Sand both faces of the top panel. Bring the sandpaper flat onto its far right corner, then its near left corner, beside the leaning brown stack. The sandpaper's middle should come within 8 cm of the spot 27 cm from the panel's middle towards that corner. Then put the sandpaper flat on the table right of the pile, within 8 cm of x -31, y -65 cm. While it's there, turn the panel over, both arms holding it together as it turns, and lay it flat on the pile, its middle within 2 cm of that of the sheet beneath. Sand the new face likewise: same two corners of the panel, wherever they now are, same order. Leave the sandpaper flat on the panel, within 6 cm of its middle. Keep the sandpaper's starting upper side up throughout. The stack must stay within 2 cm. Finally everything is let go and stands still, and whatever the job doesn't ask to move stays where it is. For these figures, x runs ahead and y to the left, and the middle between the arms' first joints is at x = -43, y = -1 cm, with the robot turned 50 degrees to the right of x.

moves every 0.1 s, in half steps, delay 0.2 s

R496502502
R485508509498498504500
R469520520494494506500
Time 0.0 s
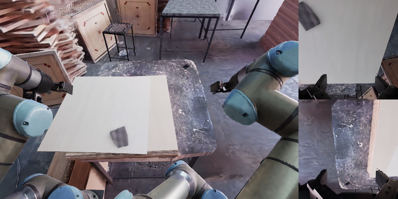C550 R573621359503587549400500505088 L402623365499588547400498502088

R452532533489492509500
R431540539487488509500
R413550544485488511500
R391558544481484511500
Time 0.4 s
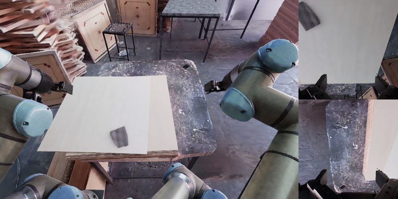C550 R567625363497589545400496501088 L402623365499588547400498502088

R371570543477484508500
R351578538475482506500
R336584526476482502500
R323590511476482498500
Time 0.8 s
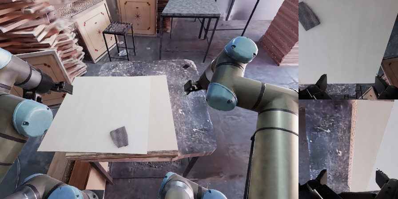C550 R542638371487594531401489491088 L402623365499588547400498502088

R312594495476482494500
R307598476476480492500
R309600456479480490500
R316598439483482487500
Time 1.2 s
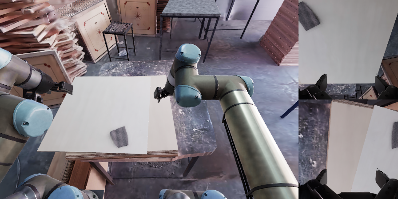C550 R513653372486598516402489483088 L402623365499588547400498502088

R327594426487484485500
R344590415489484483500
R364582412493484485500
R388570416495486488500
